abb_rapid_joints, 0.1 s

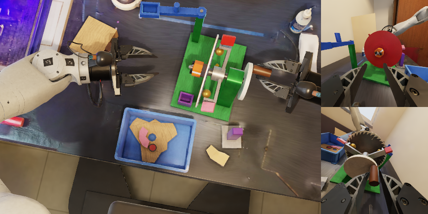R joints -36 -24 10 -77 39 -42 44, 454 -184 159, 27 90 -33, 87 -8 49, 30. L joints 40 -37 2 -73 -70 -36 -45, 436 78 126, 26 -96 -8, -96 -26 -1, 48. Camera 107 1 1068, 23 4 -97, 18 -98 0
T_ROB_R: MoveAbsJ [-36.5,-23.8,10.3,-76.7,38.8,-41.5,43.6], vmax, fine, tool0;
T_ROB_R: g_MoveTo 30.1;
T_ROB_L: MoveAbsJ [40.2,-37.4,1.7,-73.2,-69.7,-36.0,-45.5], vmax, fine, tool0;
T_ROB_L: g_MoveTo 47.5;

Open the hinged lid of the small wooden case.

T_ROB_R: g_MoveTo 29.9;
T_ROB_L: MoveAbsJ [41.8,-29.4,2.7,-83.1,-68.1,-33.7,-34.9], vmax, fine, tool0;
T_ROB_L: g_MoveTo 48.5;
